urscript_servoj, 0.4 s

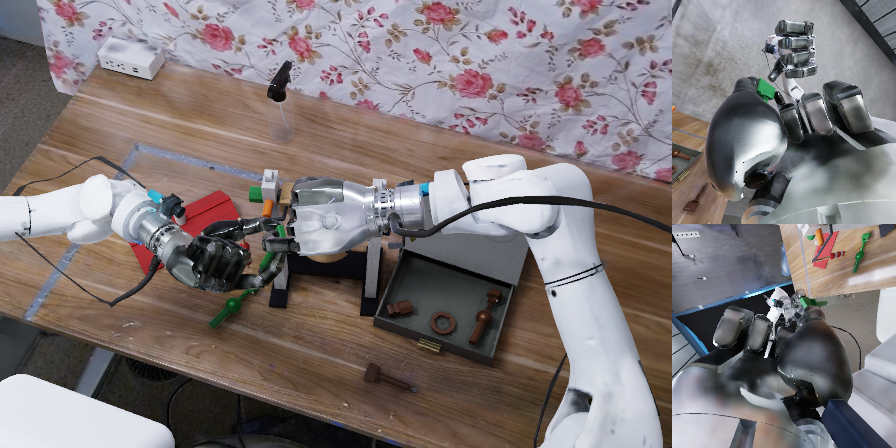R joints 22 -64 -50 -106 -63 73 -41, 387 -41 472, 22 54 -81, 45 -80 -40, 25, tips 2 -154 238, 2 -189 240, 9 -149 145, 31 -152 138, 49 -153 126. L joints -22 65 106 -108 128 61 46, 396 -16 439, 48 -75 45, -86 -51 8, 32, tips -34 151 226, -33 194 224, -17 159 128, 3 162 122, 21 171 111. Camera -113 -283 1311, 53 19 -83, 33 -94 0
servoj([0.3824, -1.1090, -0.8668, -1.8496, -1.0972, 1.2741, -0.7236]) # right
rq_move(188) # right
set_thumb([0.002, -0.154, 0.238]) # right
set_index([0.002, -0.189, 0.240]) # right
set_middle([0.009, -0.149, 0.145]) # right
set_ring([0.031, -0.152, 0.138]) # right
set_little([0.049, -0.153, 0.126]) # right
servoj([-0.3795, 1.1324, 1.8569, -1.8828, 2.2349, 1.0683, 0.8032]) # left
rq_move(169) # left
set_thumb([-0.034, 0.151, 0.226]) # left
set_index([-0.033, 0.194, 0.224]) # left
set_middle([-0.017, 0.159, 0.128]) # left
set_ring([0.003, 0.162, 0.122]) # left
set_little([0.021, 0.171, 0.111]) # left

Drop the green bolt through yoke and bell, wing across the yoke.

servoj([0.3475, -1.0931, -0.8559, -1.8608, -1.2079, 1.2427, -0.8256]) # right
servoj([-0.3805, 1.1313, 1.8560, -1.8806, 2.2349, 1.0704, 0.8054]) # left
rq_move(203) # left
set_thumb([-0.034, 0.150, 0.227]) # left
